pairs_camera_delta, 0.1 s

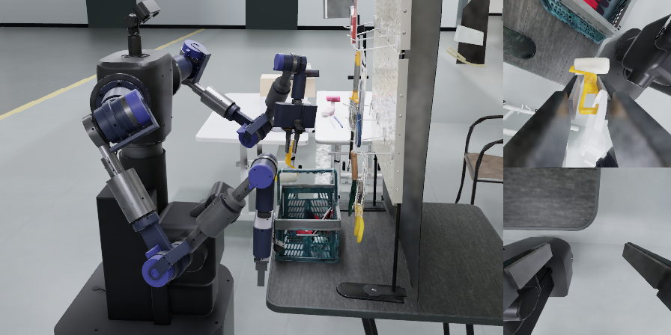R 28 282 1501, -3 94 34, -8 34 -94, 90. L 143 -66 2025, -10 96 26, -92 0 -39, 20. Camera 871, 0 -94 -34

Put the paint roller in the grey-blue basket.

R: rotation rx=+0.1 ry=+0.0 rz=+0.0 | L: position x=+1 y=-17 z=-42 rotation rx=-7.1 ry=+12.3 rz=+1.2 grip=-14
